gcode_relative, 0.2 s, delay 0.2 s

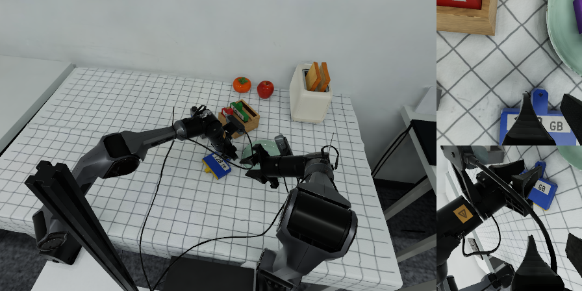R 269 -197 135, 27 74 -62, -37 -51 -78, 37. L 382 -125 45, 25 -25 -94, -70 -71 0, 38. Camera -158 -172 766, 61 9 -78, 16 -99 1

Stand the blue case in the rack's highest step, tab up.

T1 G91 G1 X0.0 Y0.0 Z0.0 A0.0 B0.0 C0.0 S37.6
T2 G91 G1 X-0.8 Y0.2 Z-4.5 A0.0 B0.0 C0.0 S38.0
